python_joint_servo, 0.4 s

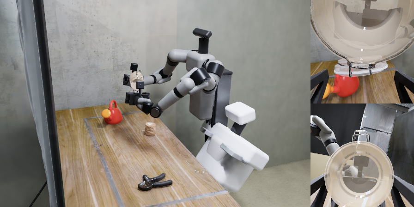R joints -4 52 -16 -126 53 -17 -55, 405 -35 336, 7 94 33, 97 -13 19, 79. L joints 57 151 53 -111 113 -50 -59, 424 9 262, -10 -99 5, -99 9 -11, 88. Camera 942 1686 845, -34 -88 -34, -93 36 0
right.servo_j([-0.063, 0.912, -0.285, -2.207, 0.928, -0.300, -0.958])
right.gripper.move(0.079)
left.servo_j([0.988, 2.633, 0.934, -1.946, 1.965, -0.880, -1.031])
left.gripper.move(0.088)

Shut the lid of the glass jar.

right.gripper.move(0.039)
left.servo_j([0.992, 2.700, 0.918, -1.987, 2.060, -0.926, -0.998])
left.gripper.move(0.090)
